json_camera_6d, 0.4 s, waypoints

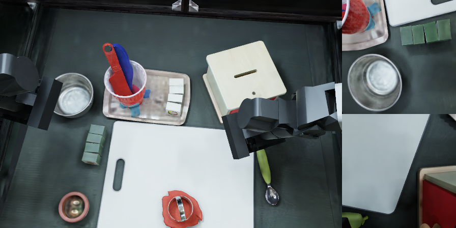R 224 28 782, -24 14 96, -27 -96 7, 41. L -307 -22 714, 31 22 93, -27 95 -13, 42. Camera 796, 0 -35 -94
{"right": {"position": [0.224, 0.028, 0.782], "rotation": [-0.934, 0.238, -0.266, -0.265, -0.961, 0.073], "gripper": 0.041}, "left": {"position": [-0.307, -0.022, 0.714], "rotation": [0.911, 0.209, -0.356, -0.270, 0.954, -0.131], "gripper": 0.042}}

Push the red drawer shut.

{"right": {"position": [0.219, 0.026, 0.781], "rotation": [-0.932, 0.239, -0.271, -0.266, -0.962, 0.069], "gripper": 0.041}, "left": {"position": [-0.306, -0.022, 0.713], "rotation": [0.908, 0.217, -0.359, -0.279, 0.951, -0.130], "gripper": 0.042}}
